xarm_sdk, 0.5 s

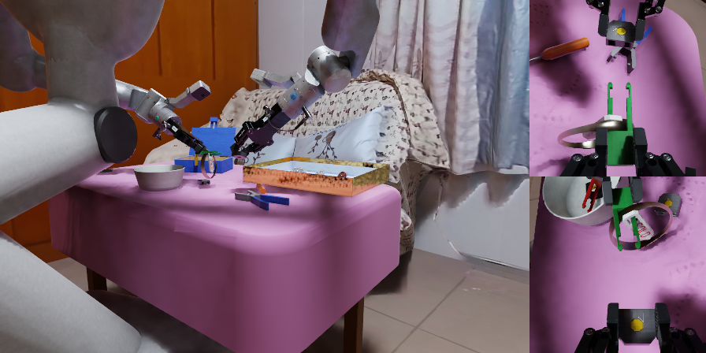R 223 -224 100, -3 76 -64, 88 -29 -39, 26. L 247 -105 92, -36 -83 -42, -89 17 43, 18. Camera -518 -566 180, 92 35 -17, 36 -93 -1
right.set_servo_cartesian([223.5, -223.9, 99.5, -149.1, -41.4, 50.3])
right.set_gripper_position(318)
left.set_servo_cartesian([246.7, -104.6, 92.3, 134.4, -53.1, -61.7])
left.set_gripper_position(220)

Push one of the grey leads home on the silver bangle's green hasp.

right.set_servo_cartesian([232.1, -200.9, 106.9, -146.9, -41.4, 54.3])
right.set_gripper_position(0)
left.set_servo_cartesian([246.4, -104.7, 92.5, 134.4, -53.1, -61.7])
left.set_gripper_position(0)
